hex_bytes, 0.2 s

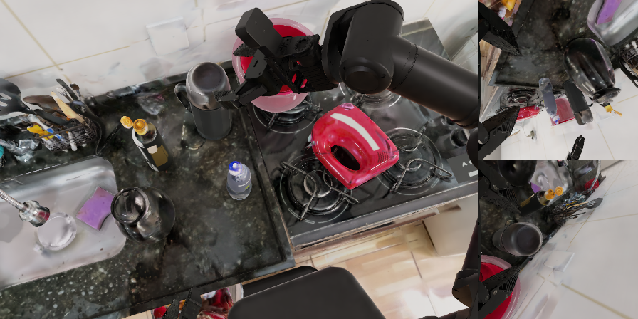R -41 751 420, -67 67 31, 41 0 91, 95. L -105 912 -3, 28 43 86, 47 -84 26, 95. Camera 1170, 0 95 30, 100 0 0

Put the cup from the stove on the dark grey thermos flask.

done
